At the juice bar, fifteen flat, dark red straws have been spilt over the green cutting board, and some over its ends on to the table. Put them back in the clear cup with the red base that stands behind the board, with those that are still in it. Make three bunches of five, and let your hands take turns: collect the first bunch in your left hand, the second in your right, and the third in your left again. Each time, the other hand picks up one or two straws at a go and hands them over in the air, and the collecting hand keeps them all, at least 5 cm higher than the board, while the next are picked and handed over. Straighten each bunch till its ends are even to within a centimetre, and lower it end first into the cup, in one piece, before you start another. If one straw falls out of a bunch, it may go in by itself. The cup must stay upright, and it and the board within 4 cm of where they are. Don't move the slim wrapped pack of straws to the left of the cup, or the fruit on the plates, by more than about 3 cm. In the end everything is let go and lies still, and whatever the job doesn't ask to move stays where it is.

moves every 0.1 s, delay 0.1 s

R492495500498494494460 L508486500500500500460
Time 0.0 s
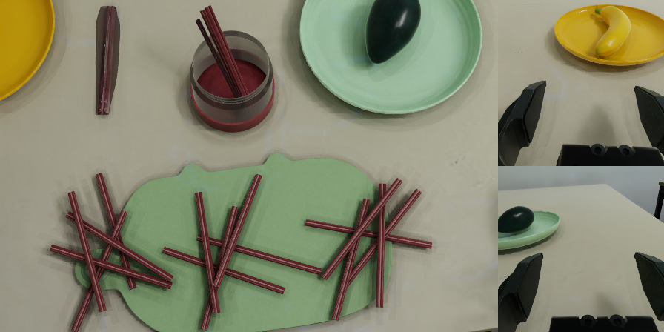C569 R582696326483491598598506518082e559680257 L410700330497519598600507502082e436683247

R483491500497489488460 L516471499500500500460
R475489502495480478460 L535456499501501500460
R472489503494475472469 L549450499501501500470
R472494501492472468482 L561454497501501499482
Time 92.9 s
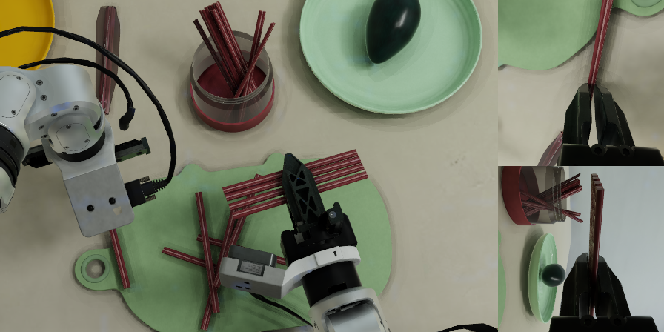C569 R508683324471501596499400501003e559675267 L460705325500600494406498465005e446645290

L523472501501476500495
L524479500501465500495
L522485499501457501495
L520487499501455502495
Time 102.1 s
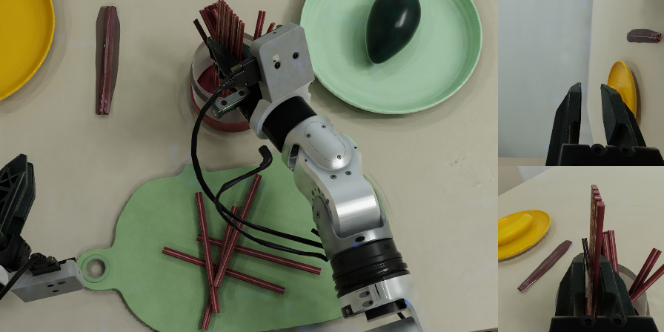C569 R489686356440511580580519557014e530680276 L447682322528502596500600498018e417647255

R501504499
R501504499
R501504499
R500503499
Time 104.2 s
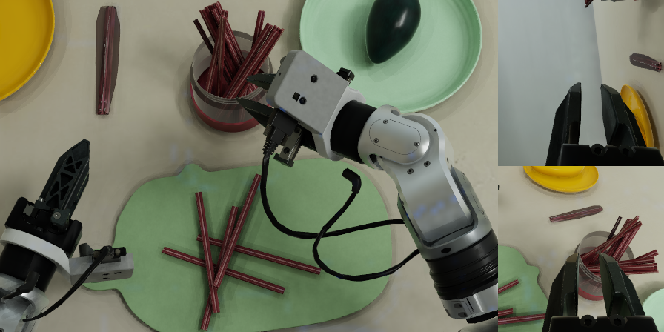C569 R497681338420539546540477589018e551673277 L460684326536502593480598505018e420654262

R505516488506469466500 L500499502
R506516488506469466500
R507516490506469466500
R508515491506469466500
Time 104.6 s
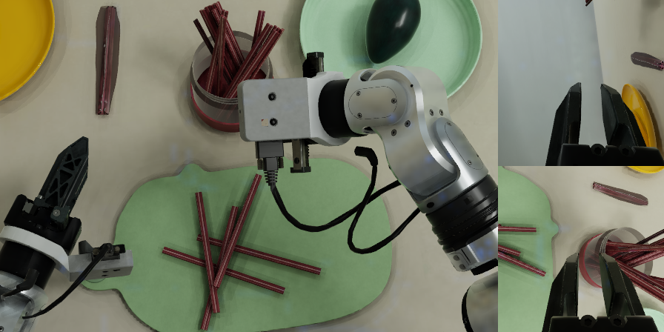C569 R497685333430569519487462592018e551662285 L460684327536502593479598506018e420654262

R509515491507470466500
R509515491507470466500
R508515492507469466500
R508515493507469466500
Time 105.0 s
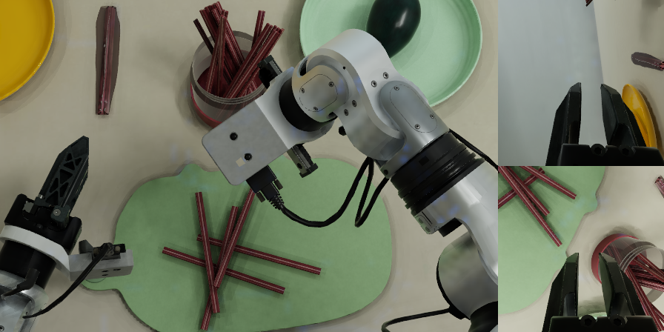C569 R498690329460591504437470572018e544654291 L460684327536502593479598506018e420654262

R509515494507472469500
R509516494507474471500
R507518495505482479500e486491504
R505521497503489486500e491494502
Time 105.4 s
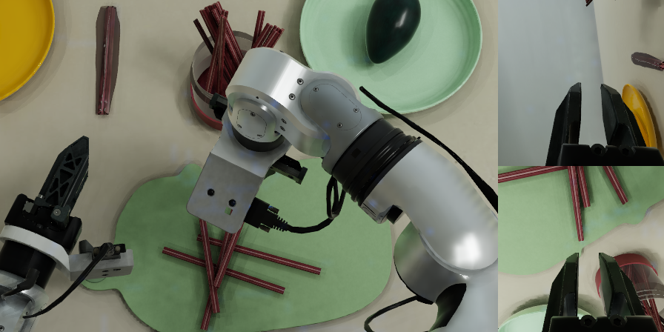C569 R499696325495600504409494540018e535651293 L460684327536502593479598506018e420654262

R504514499501497495500
R501506500
R500498503500502502500
R499497503500503502500
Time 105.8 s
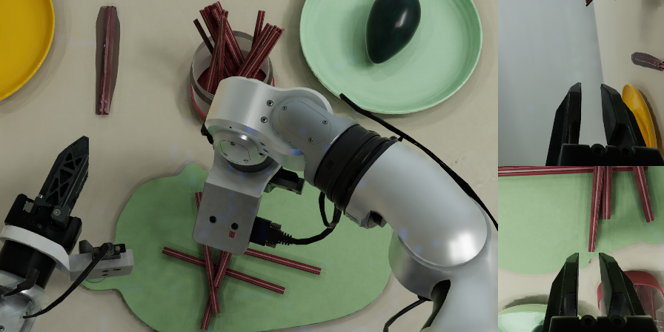C569 R500701324505600506405503532018e533650294 L460684327536502593479598506018e420654262

R500497503500503502500
R499497503500503503500
R498497503500502502500
R499497502
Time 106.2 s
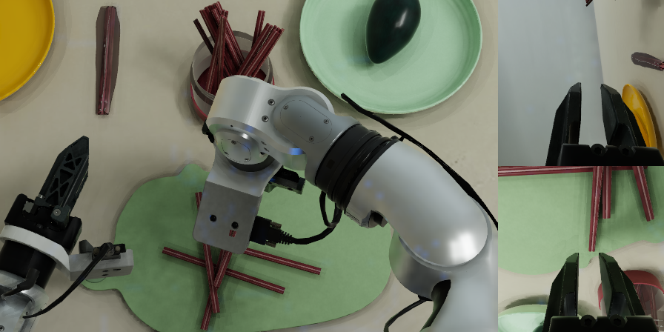C569 R500701324504600506406502533018e533650294 L460684327536502593479598506018e420654262

R500498501
hold
hold
hold
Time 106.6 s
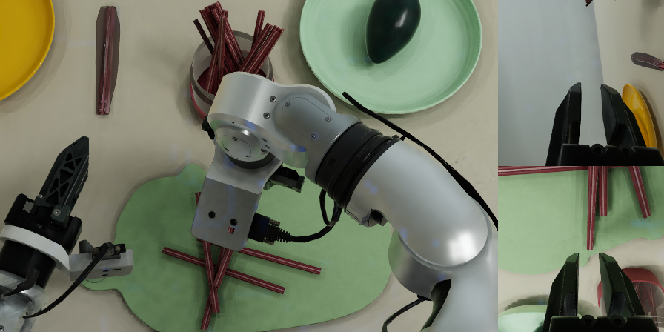C569 R500701324503600506406501534018e533650293 L460684327536502593479598506018e420654262

hold
R499506500
R498512500
R500518501
R503520501
R503518501
R503515500
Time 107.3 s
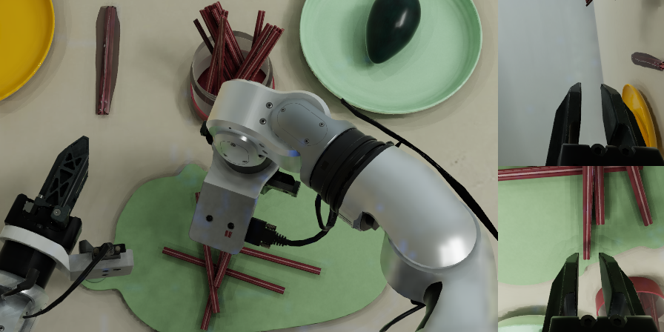C569 R499705325502600506406500535018e532652293 L460684327536502593479598506018e420654262

R503510500
R503506499
R502504499500499499483
R502504499500499499483
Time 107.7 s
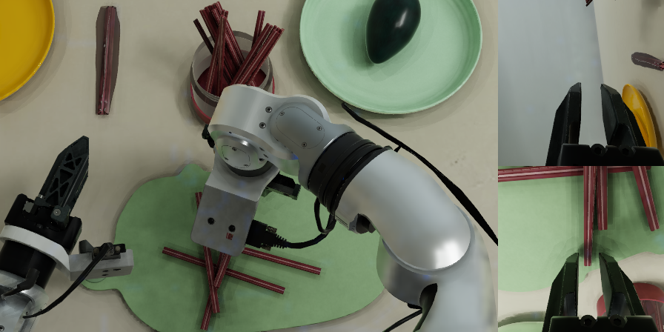C569 R499707325502600506406500535011e531653293 L460684327536502593479598506018e420654262

R502504499500499499495
R503504499e499497501
R503496499e501492501
R502489498
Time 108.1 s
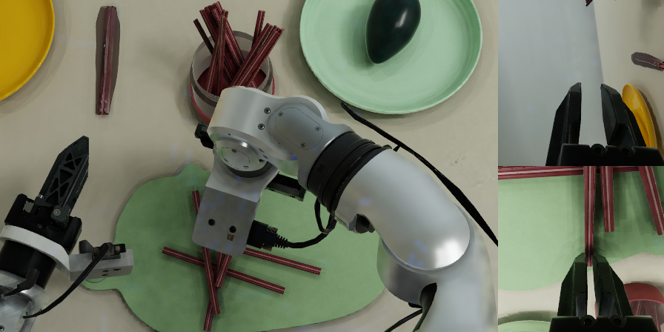C569 R500708325503600507406500533005e531652293 L460684327536502593479598506018e420654262

R499477498498508501496
R498469499498515502496
R497471499498529504496
R496477498498539505496
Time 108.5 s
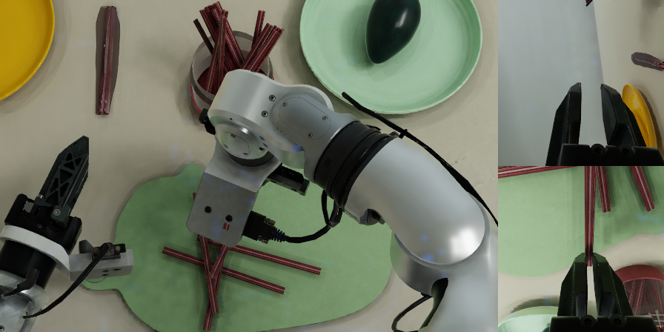C569 R500700325504600506410501544005e533648294 L460684327536502593479598506018e420654262

R495482498497545506496
R496484499497547506496e499487501
R497485500497548506496e496486501
R498488498497548505496
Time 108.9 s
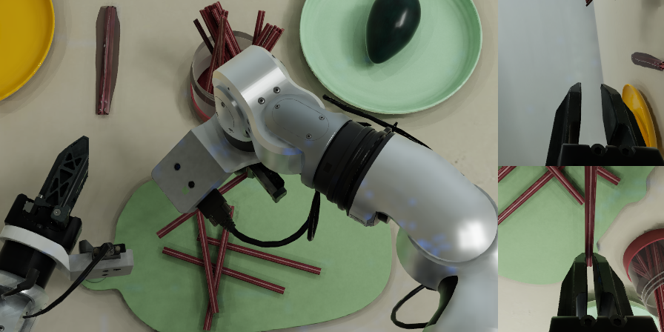C569 R499694325500600502444498583005e534646294 L460684327536502593479598506018e420654262

R498491498497548505496
R496489498497548505496
R495487499498545505496 L509500498
R496488498498542505496 L519500495
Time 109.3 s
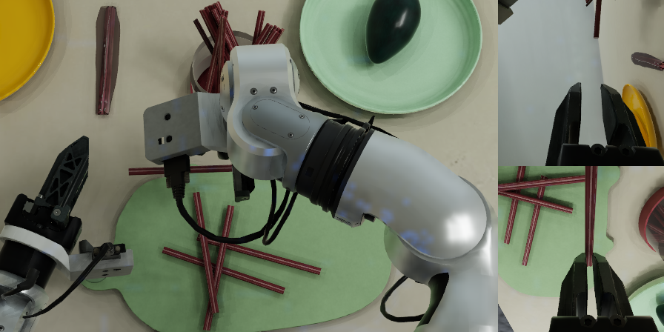C569 R498691323495600500498500600005e531643294 L460684327536502593479598506018e421654263

R494489497499532504496 L531499492
R491489494499524503496e489491500 L536500489
R493492497500513501496e492491500 L537500489
R496496497499506501496 L536500488
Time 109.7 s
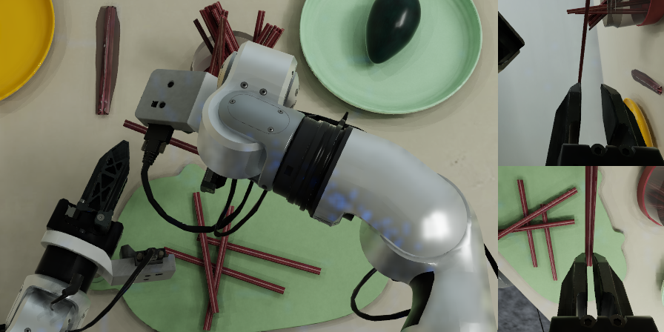C569 R496687322491600501533502594005e528642294 L471684326536502593480598506018e425660267

L530499490
L524500491
L512500494
L506500495
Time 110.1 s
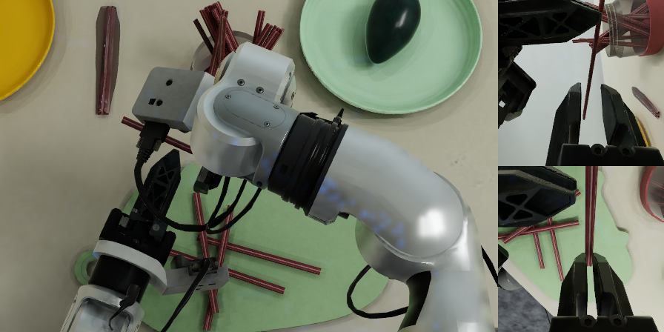C569 R495687321491600500536503593005e527641294 L482684324535501594479598506018e431666273

L501500497
L503500497
L504499496
L504499496
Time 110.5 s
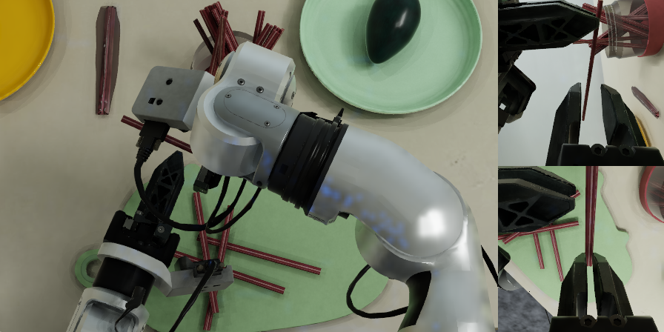C569 R495687321491600501537503593005e527641294 L482684323534502594478597506018e432666273

L503499497
L502500499
hold
hold
